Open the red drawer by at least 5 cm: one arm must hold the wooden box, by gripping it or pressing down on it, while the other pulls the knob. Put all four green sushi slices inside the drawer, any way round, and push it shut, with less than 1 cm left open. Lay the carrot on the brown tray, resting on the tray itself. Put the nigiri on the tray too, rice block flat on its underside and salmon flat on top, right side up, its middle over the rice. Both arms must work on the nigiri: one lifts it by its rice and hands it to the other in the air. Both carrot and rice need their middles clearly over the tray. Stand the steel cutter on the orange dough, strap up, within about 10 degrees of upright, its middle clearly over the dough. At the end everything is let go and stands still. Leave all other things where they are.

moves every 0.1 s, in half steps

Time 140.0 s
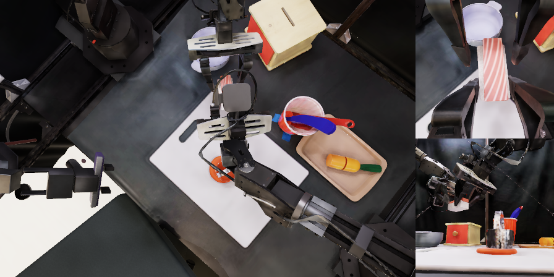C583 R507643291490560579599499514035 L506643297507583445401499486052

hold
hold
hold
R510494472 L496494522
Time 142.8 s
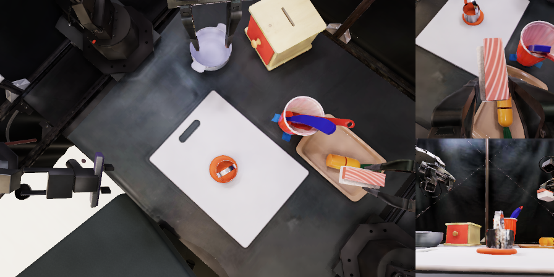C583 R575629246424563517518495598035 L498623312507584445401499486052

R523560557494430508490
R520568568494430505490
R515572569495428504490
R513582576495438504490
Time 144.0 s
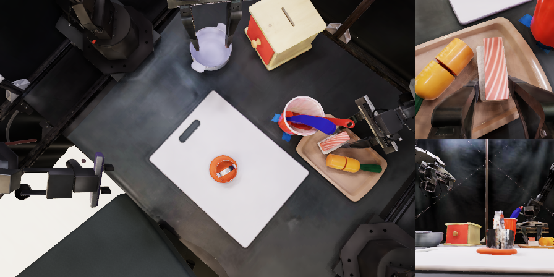C583 R582672270430562465454499589035 L498623312507584445401499486052

R489512494
R491506492
R490506495
R489506494
R489506494
R491506492
R491506492
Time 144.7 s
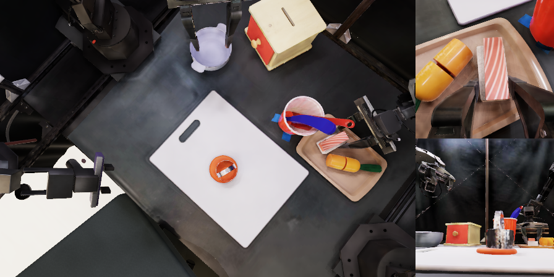C583 R582672270429561465455498589035 L498623312507584445401499486052

R492506494
R492506494
R493506492498498501514
R493506492498498501514
R493504492498498501512
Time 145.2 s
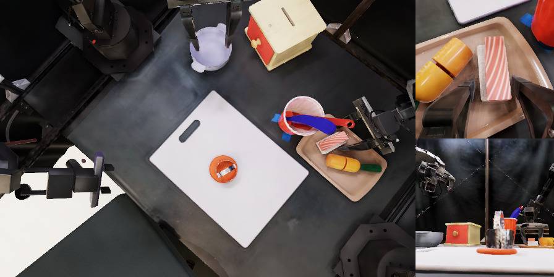C583 R581673270429561465454498589046 L498623312507584445401499486052

R493500495
R496500498
hold
hold
R505468503
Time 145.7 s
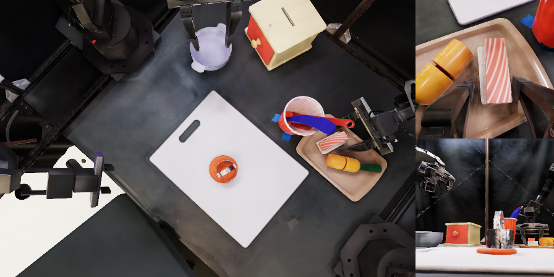C583 R581673269429560464454499589048 L498623312507584445401499486052

R514438507
R518396511
R520366517
R523378493
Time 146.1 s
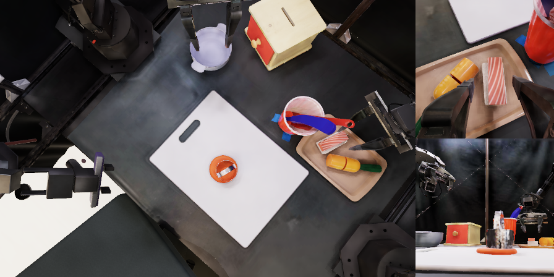C583 R582657269429559462453500588048 L498623312507584445401499486052

R526400469
R522466467
R517520471
R512530487
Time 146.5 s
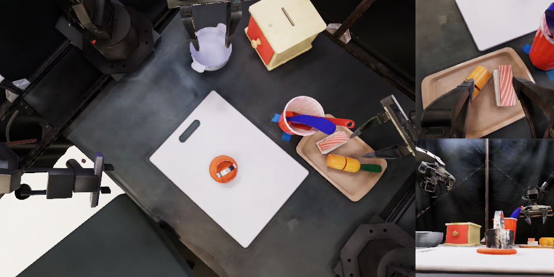C583 R584652263429560463453498588048 L498623312507584445401499486052

R510516496
R508506503
R507504502
R507504502
R507502502
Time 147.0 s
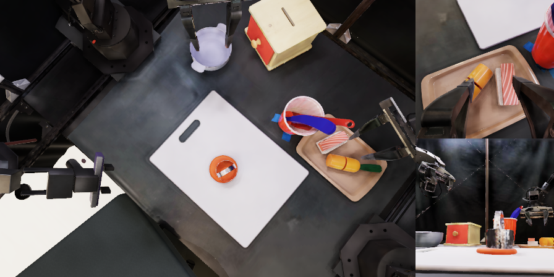C583 R584653263429560463453498588048 L498623312507584445401499486052

R505502503
R504502502
hold
hold
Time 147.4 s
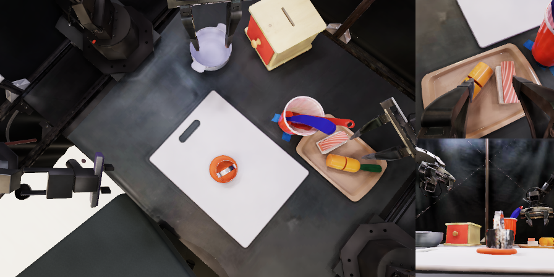C583 R585653263429560464454499589048 L498623312507584445401499486052

hold
hold
hold
hold
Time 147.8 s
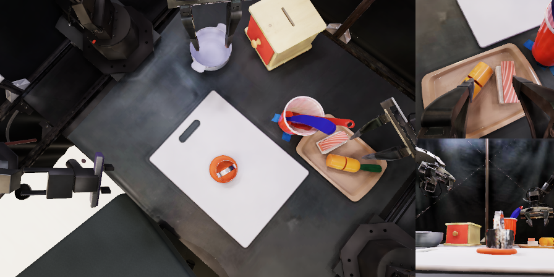C583 R585653263429560464454499589048 L498623312507584445401499486052

hold
hold
hold
hold
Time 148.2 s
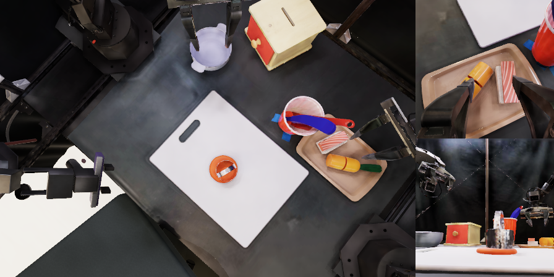C583 R585653263429560464454499589048 L498623312507584445401499486052

hold
hold
hold
hold
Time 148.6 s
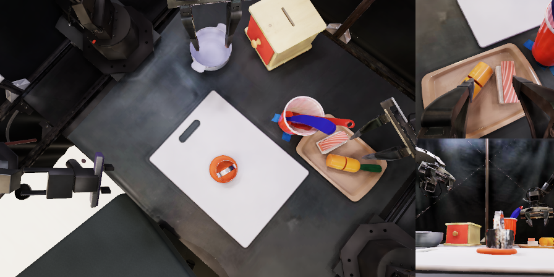C583 R585653263429560464454499589048 L498623312507584445401499486052

done
